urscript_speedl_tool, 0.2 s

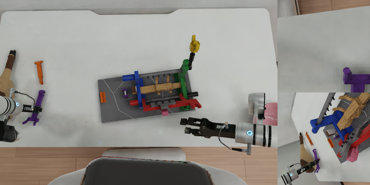R 140 672 41, -89 43 14, 36 86 -37, 58. L -423 831 119, 1 100 9, -99 0 13, 28. Camera 861, -2 98 22, 100 2 0

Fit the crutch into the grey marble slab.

speedl(in_tool([0.000, 0.000, 0.000, 0.00, 0.00, 0.00]), a=5) # right
rq_move(0) # right
speedl(in_tool([-0.001, 0.000, 0.011, 0.00, 0.00, 0.00]), a=5) # left
rq_move(139) # left
